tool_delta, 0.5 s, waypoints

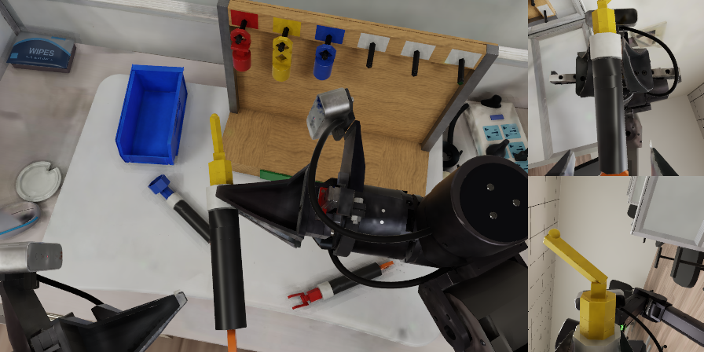R -26 356 139, -99 -5 16, -2 98 20, 26. L -74 370 53, 86 -7 50, 5 -98 -22, 50. Camera 817, 0 91 41, 100 0 0

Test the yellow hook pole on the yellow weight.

R500499500500500500474 L505497525498499495501
